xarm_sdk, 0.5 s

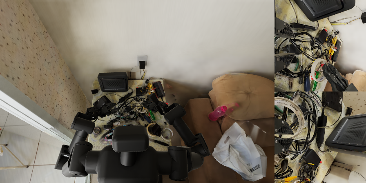R 475 -81 101, 46 58 -67, 78 -63 -1, 9. L 413 134 154, 51 -61 -60, -77 -64 0, 36. Camera -87 -43 1302, 48 2 -87, 3 -100 0
right.set_servo_cartesian([475.4, -81.2, 101.5, -178.9, -47.9, 50.1])
right.set_gripper_position(74)
left.set_servo_cartesian([412.6, 133.9, 154.1, 179.7, -52.8, -49.8])
left.set_gripper_position(283)

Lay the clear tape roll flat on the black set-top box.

right.set_servo_cartesian([499.1, -8.6, 111.9, -180.1, -47.9, 67.2])
right.set_gripper_position(0)
left.set_servo_cartesian([424.1, 83.6, 152.3, 180.2, -52.4, -59.2])
left.set_gripper_position(272)
